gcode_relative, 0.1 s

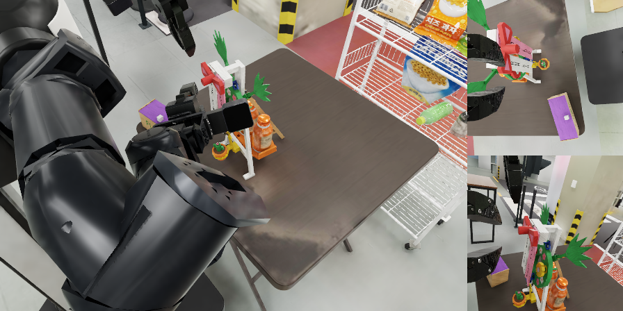R 281 -119 263, 60 67 -45, -6 -52 -85, 35. L 353 24 287, 21 -4 -98, 14 99 -1, 36. Camera -38 -644 820, 39 49 -78, 78 -63 0

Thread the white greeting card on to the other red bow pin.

T1 G91 G1 X0.1 Y-0.3 Z0.0 A0.0 B0.0 C0.0 S35.6
T2 G91 G1 X0.4 Y-0.4 Z-0.2 A0.0 B0.0 C0.0 S35.8
